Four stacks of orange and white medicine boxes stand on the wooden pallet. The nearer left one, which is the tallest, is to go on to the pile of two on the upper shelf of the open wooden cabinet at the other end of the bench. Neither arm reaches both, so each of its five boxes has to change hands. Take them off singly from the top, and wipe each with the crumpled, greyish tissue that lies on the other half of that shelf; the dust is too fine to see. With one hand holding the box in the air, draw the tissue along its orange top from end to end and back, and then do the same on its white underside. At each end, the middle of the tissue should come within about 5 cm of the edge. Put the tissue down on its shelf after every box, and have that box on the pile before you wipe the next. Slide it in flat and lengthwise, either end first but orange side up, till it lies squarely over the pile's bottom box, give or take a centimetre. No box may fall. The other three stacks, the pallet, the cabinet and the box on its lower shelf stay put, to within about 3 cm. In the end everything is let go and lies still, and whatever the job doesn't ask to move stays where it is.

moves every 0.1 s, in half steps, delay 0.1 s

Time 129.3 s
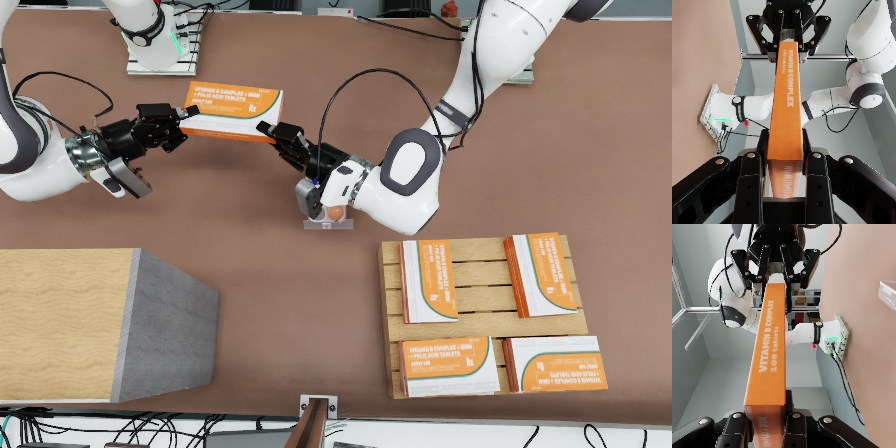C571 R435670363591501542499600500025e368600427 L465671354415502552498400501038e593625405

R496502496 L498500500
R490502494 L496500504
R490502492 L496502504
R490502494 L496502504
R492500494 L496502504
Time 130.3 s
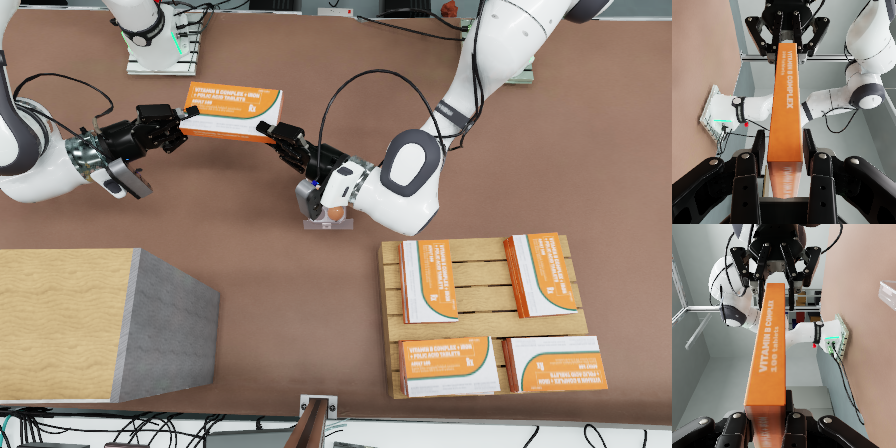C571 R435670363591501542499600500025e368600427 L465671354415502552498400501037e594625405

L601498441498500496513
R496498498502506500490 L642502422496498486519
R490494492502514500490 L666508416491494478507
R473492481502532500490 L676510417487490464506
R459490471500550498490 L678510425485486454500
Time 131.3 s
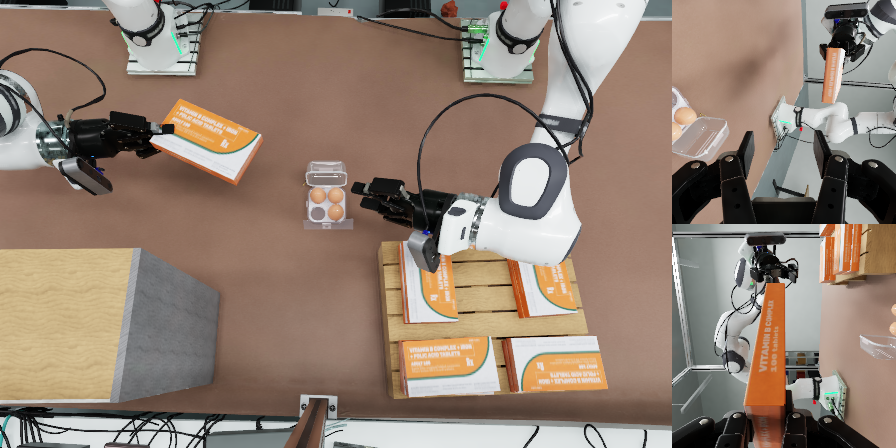C571 R421671351600500499500600500025e363593440 L517677319416543533460410515057e609615406

R429482480500588498490 L678522433483474444500
R427484480500588496490 L678522431483474446500
R424486482500586496490 L678520431483472446500
R422490484500584496490 L678520431483472446500
R424494486500584498490 L678516429481472446500
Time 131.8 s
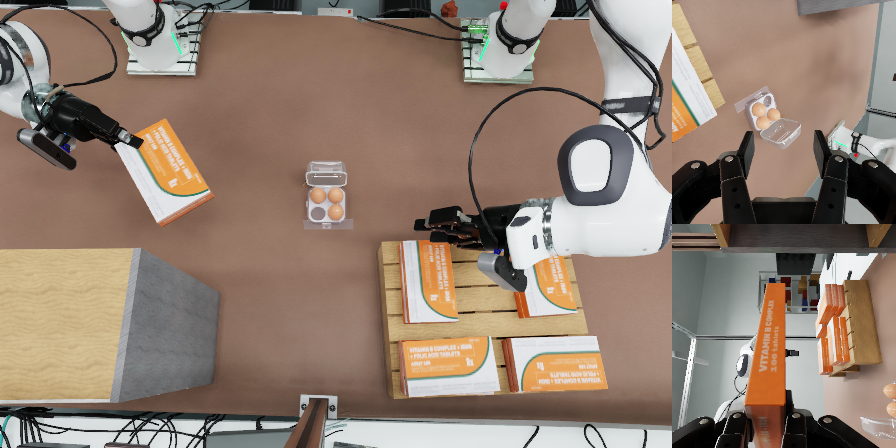C571 R409669342588499453501600499025e361588459 L545682304430570515433428517057e613610410

R425498478502582498490 L678514429481474446500
R427502474502578498490 L678512427481474446500
R447508445502558498490 L676512425481474446500
R464512417502540500490 L676512423481472446500
R481516392504522500490 L676512421481472446500
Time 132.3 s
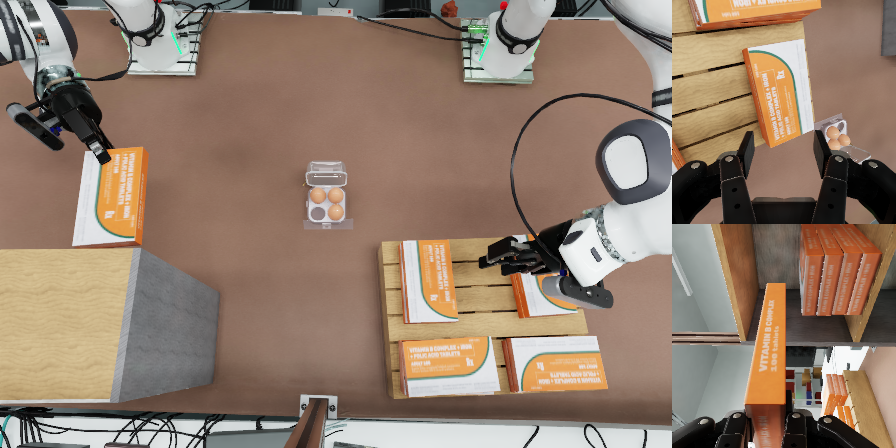C571 R396668333557496418502600497025e362587470 L577686288455589495411456513057e615609410

R491524368506514502490 L676516417481472446500
R498532356506508502490 L672526414483474446500
R502536350508506502490 L670536410483474448500
R502534352508506500490 L638570420485478456500
R502528354508506498490 L610598433489482466500
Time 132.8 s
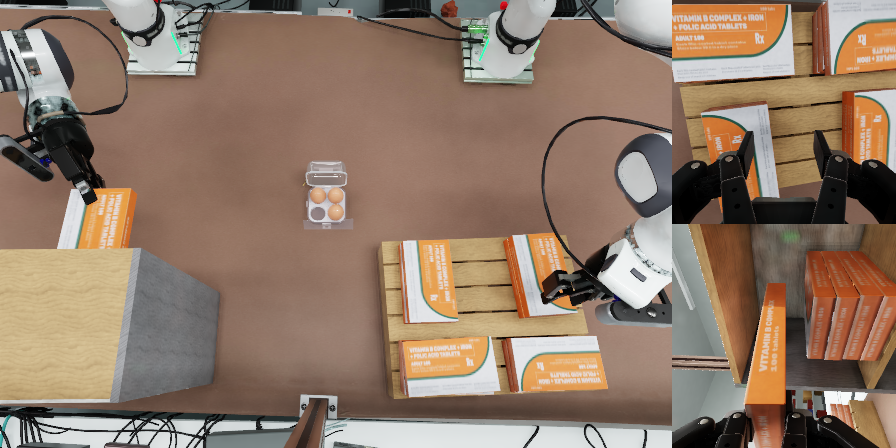C571 R394668311553496415500600495025e364589453 L607690273487597479401487503057e615612407

R501520380508506498490 L571620454493488476500
R502514404508506498490 L545628469498492484500
R501510442508506498490 L532600481498494488500
R499508472508506496490 L526570489498494492500
R498506490508506496490 L522530495498494496500
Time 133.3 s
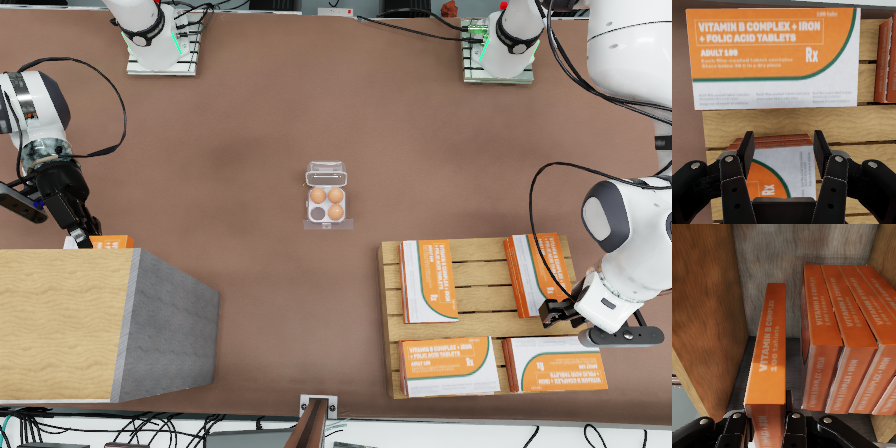C571 R395670292553496415500600495025e366594437 L616714265498597475400498499057e613622399

R496506500508508496490 L520502499500494496500
R496506502508508498490 L520488501
R496506502508508498490 L520486501
R498502504506506498490 L520488503
R500498504 L522492505
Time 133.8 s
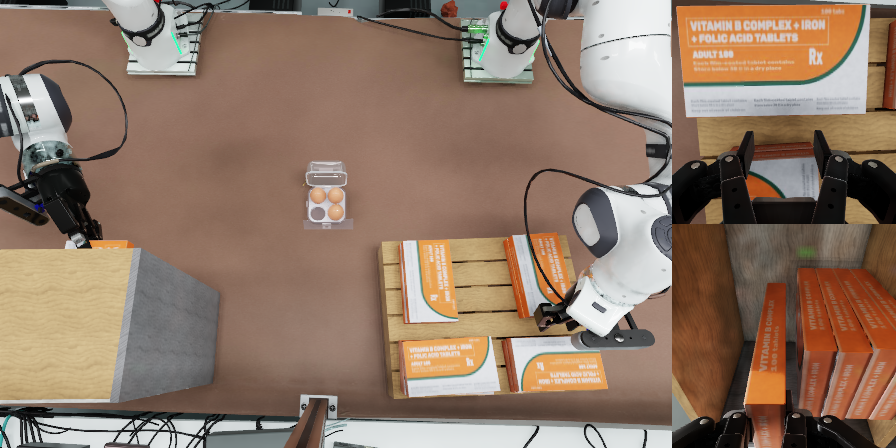C571 R395672291551498414500600498025e366595436 L616717264499597474400498498057e612624398

R498494506 L522492505
R496492506 L518494506
R496494506 L512494508
R496496506 L504496508
R496500506 L500496508
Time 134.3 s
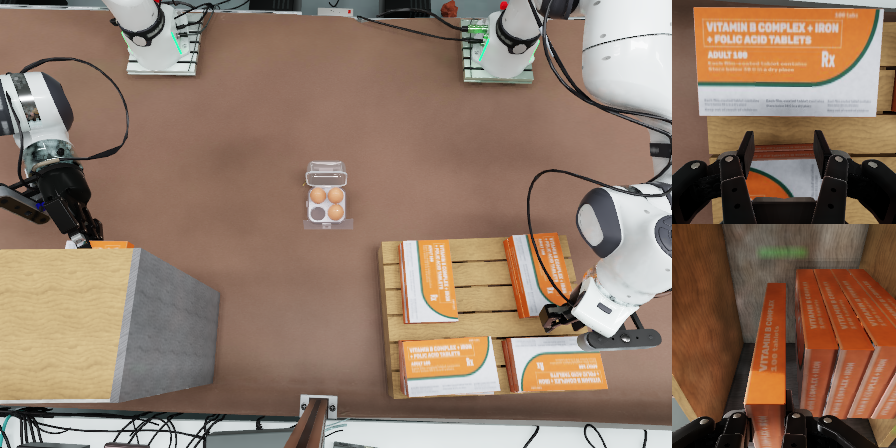C571 R395671291550498414501600499025e366594437 L619716264501597474400500496057e613624398

R498504506 L498496506
R498504504 L498496506
L498496504
L498498504
hold
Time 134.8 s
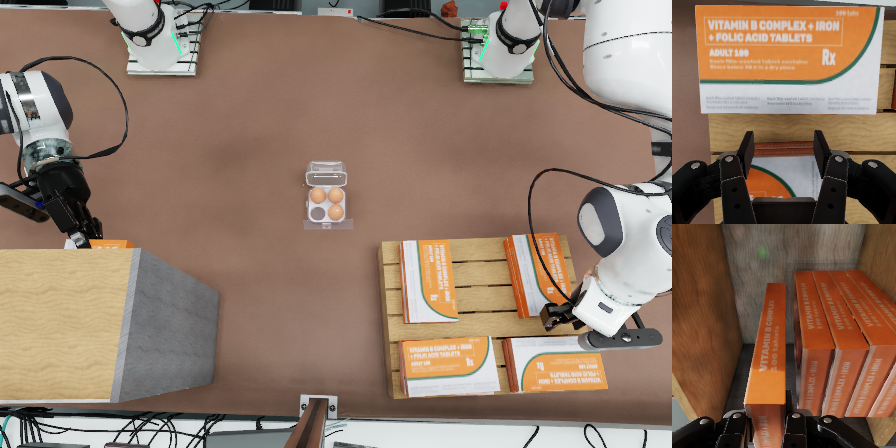C571 R394671291550499413501600499025e366594437 L619715265501597475400500496057e613624398

hold
hold
hold
hold
hold
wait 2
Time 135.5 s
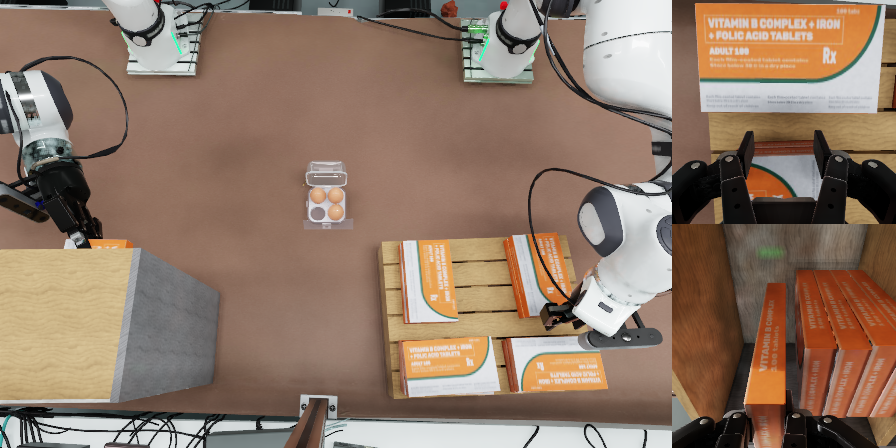C571 R394671291550498414501600499025e366594437 L619716265501597475400500496057e613624398

hold
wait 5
R498508500502498500490 L502510498
R496516502 L504520498
R494522502 L506538498498496500500
R492528502504496500490 L508556496
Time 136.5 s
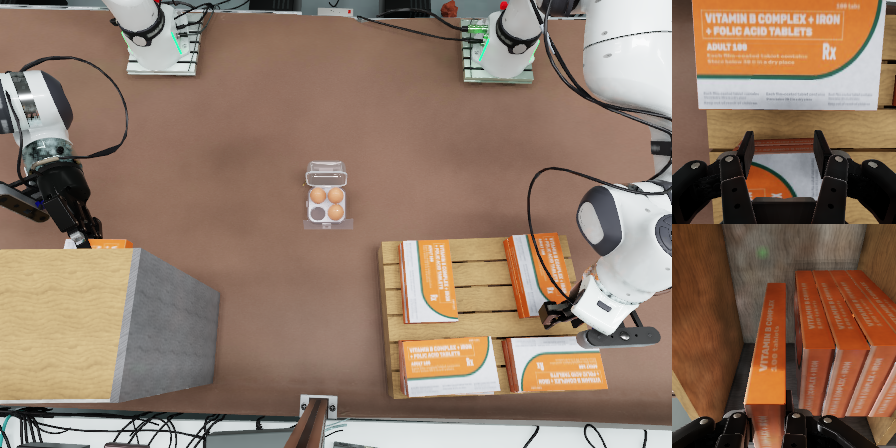C571 R394672292550498413501600499025e366594437 L619717266501597475400500496057e613623399

R494524498 L508556494498494500500
R498520496 L508554492498494500500
R502516494502496500520 L508538486
R504514494502494500520 L506526482
R504514494502496500520 L504516482
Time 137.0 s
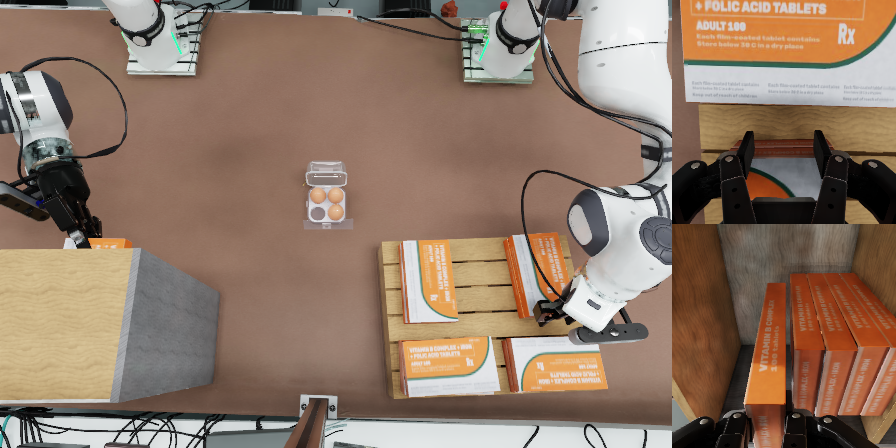C571 R393673292550498413502600499031e366594437 L620724268502597476400500494057e612624398

R502516494502496502513 L504514482
R500516494 L504512482
R498514494 L504512482
R498510492 L504512482
R500504492 L502510484
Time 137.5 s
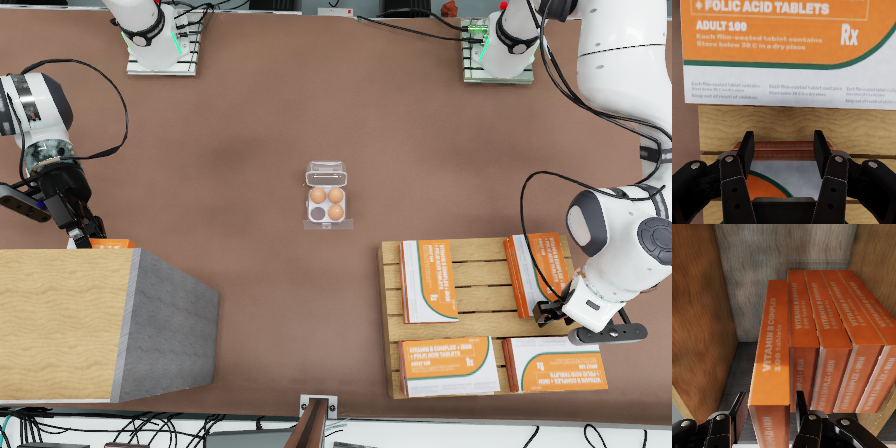C571 R393674292551499414501600500044e366595436 L620724267502597475400500494057e612625398

R502500494 L500506486
L498500490
L498498494
L496494510
L497490524
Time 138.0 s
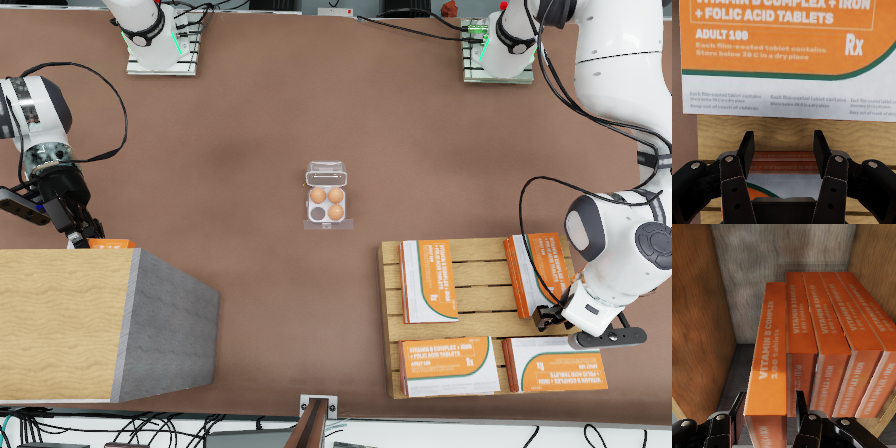C571 R393675291551499414501600500044e366595435 L620726265502597474400500493057e612626397

R504496514 L495490546
R507492524 L494490566
R513492550 L492490588
R518492576 L491488602
R516492584 L491488602
